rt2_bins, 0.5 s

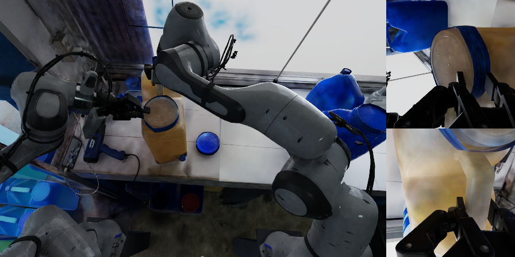R 551 165 393, 8 36 -93, -16 93 34, 35. L 406 194 410, 14 -81 -57, -11 56 -82, 34. Camera 57 7 1034, 44 2 -90, 6 -100 1

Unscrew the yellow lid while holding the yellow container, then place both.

0 128 128 121 128 128 128 254 110 121 128 120 126 190 255
